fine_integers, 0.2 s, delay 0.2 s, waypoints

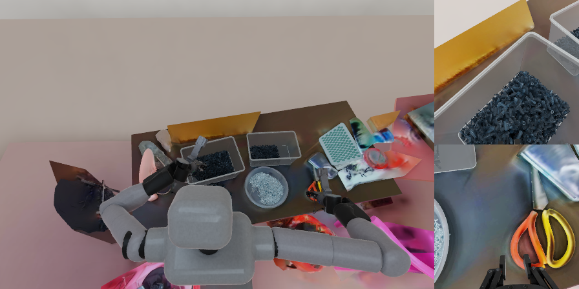R 299 -524 69, 47 -5 -88, -9 -100 1, 26. L 443 51 139, 49 -29 -82, -51 -86 1, 16. Camera -102 -24 1284, 50 0 -87, -1 -100 0
29869,-52388,6901,30196,-1273,7556,2555,44309,5106,13919,27513,-7494,8580,1626

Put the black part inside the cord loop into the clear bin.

29874,-52477,6923,30209,-1291,7542,2636,43260,14293,17966,26960,-6949,10084,1740
